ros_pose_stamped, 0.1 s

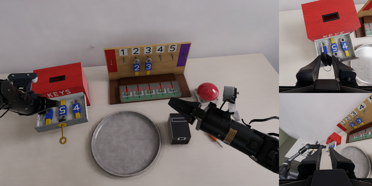R 285 -102 287, 67 74 -5, 36 -39 -85, 25. L 408 313 150, 41 -3 -91, -7 -100 1, 35. Camera 14 24 698, 61 -7 -79, -12 -99 0
right_pose: {position: {x: 0.2848, y: -0.1023, z: 0.2870}, orientation: {x: -0.723, y: 0.069, z: -0.413, w: 0.550}}
right_gripper: {position: 0.0248}
left_pose: {position: {x: 0.4078, y: 0.3131, z: 0.1502}, orientation: {x: 0.977, y: -0.031, z: 0.209, w: 0.010}}
left_gripper: {position: 0.0347}

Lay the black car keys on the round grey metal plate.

right_pose: {position: {x: 0.2850, y: -0.1024, z: 0.2872}, orientation: {x: -0.722, y: 0.070, z: -0.413, w: 0.550}}
right_gripper: {position: 0.0252}
left_pose: {position: {x: 0.4001, y: 0.2739, z: 0.1618}, orientation: {x: 0.971, y: -0.116, z: 0.210, w: 0.018}}
left_gripper: {position: 0.0000}
